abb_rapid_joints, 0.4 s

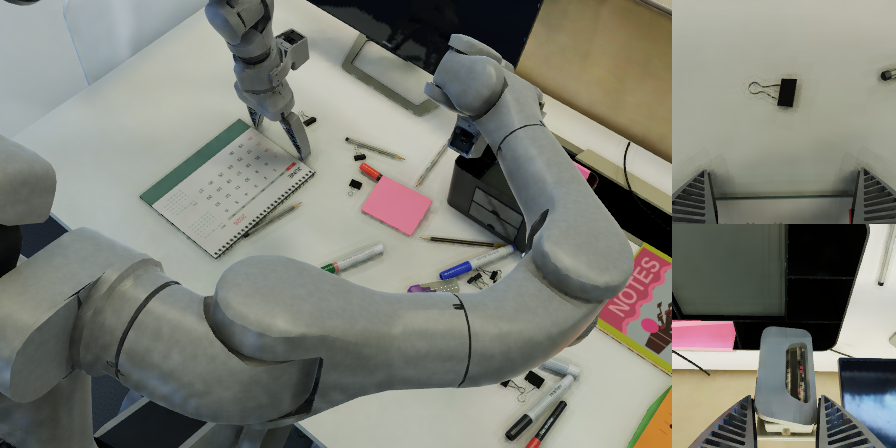R joints 0 -53 -82 -95 -65 21 59, 729 -258 178, 68 -14 -72, 19 98 -2, 48. L joints -24 15 135 -57 -146 44 20, 602 129 17, 16 -5 -99, -22 -98 1, 109. Camera -159 -395 1074, 50 27 -82, 48 -88 1
T_ROB_R: MoveAbsJ [0.5,-52.8,-81.8,-95.5,-64.7,20.9,59.3], vmax, fine, tool0;
T_ROB_R: g_MoveTo 47.9;
T_ROB_L: MoveAbsJ [-23.6,14.7,135.2,-56.6,-146.4,43.9,20.4], vmax, fine, tool0;
T_ROB_L: g_MoveTo 108.6;

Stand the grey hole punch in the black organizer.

T_ROB_R: MoveAbsJ [-3.5,-52.4,-83.7,-94.9,-69.4,16.3,56.9], vmax, fine, tool0;
T_ROB_R: g_MoveTo 32.4;
T_ROB_L: MoveAbsJ [-23.6,14.7,135.3,-56.6,-146.0,43.8,20.4], vmax, fine, tool0;
T_ROB_L: g_MoveTo 110.5;
